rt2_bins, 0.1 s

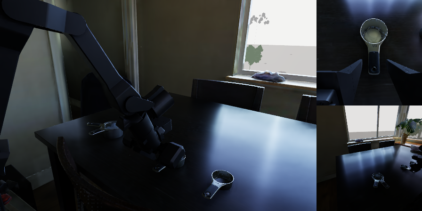R 401 -74 50, 48 -1 -88, -1 -100 0, 47. Camera -13 -424 405, 72 62 -32, 65 -76 0

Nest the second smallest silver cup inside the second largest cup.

0 128 128 123 128 128 128 118
